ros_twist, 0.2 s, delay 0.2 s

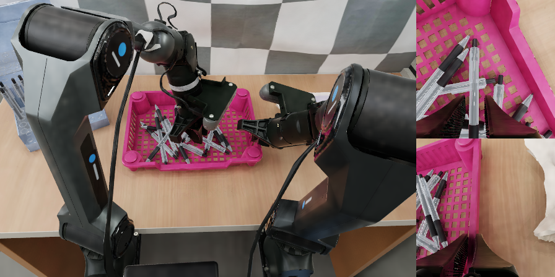R 239 -132 44, 50 34 -80, 4 -93 -37, 7. L 253 -3 36, -11 -20 -97, -90 43 1, 20. Camera -192 1 581, 62 -3 -78, -2 -100 2

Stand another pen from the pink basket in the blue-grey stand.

right_twist: {linear: {x: 0.000, y: 0.000, z: 0.000}, angular: {x: 0.00, y: 0.00, z: 0.00}}
right_gripper: {position: 0.001}
left_twist: {linear: {x: 0.000, y: 0.000, z: -0.002}, angular: {x: 0.00, y: 0.00, z: 0.00}}
left_gripper: {position: 0.019}
